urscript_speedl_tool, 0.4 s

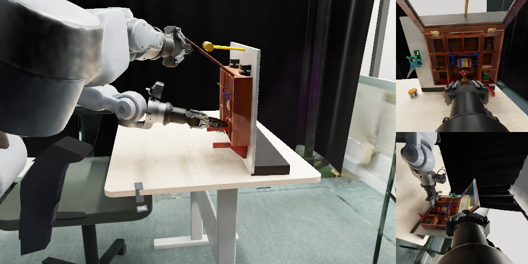R -16 65 922, 46 14 88, 6 -99 12, 0. L 81 300 1040, 98 21 8, 8 0 -100, 24. Camera 406, 0 30 95, 100 0 0

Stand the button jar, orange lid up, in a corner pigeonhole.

speedl(in_tool([0.000, 0.000, 0.000, 0.00, 0.00, 0.00]), a=5) # right
rq_move(255) # right
speedl(in_tool([0.025, -0.125, -0.076, 0.03, 0.01, -0.01]), a=5) # left
rq_move(93) # left
